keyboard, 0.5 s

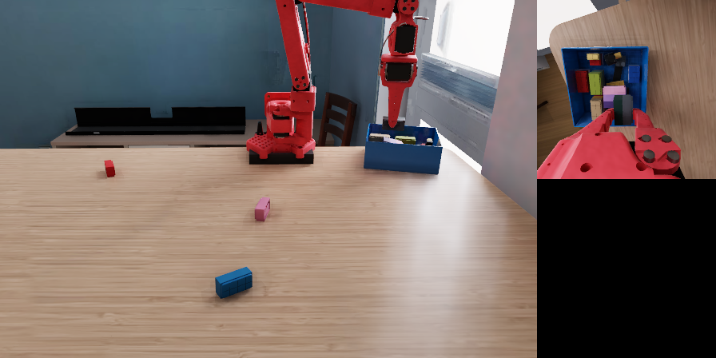R 183 163 626, 0 100 0, -27 0 -96, 20. Camera 238, 0 38 92, 100 0 0

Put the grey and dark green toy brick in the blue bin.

> a1 f2 w5 x7
